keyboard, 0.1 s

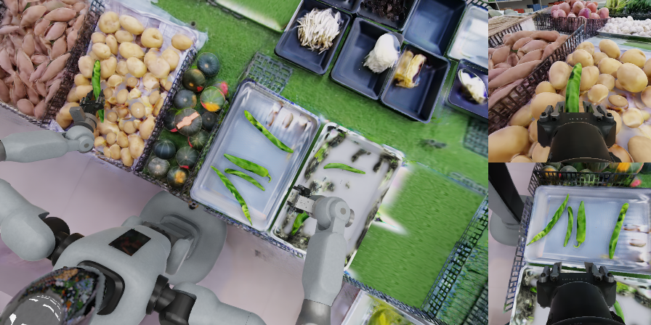R 181 1169 -53, -26 95 15, 34 -5 94, 51. L -646 1320 396, -9 59 80, 100 4 8, 42. Camera 1354, 0 100 6, 100 0 0

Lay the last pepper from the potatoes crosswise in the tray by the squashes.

L> d1 x42
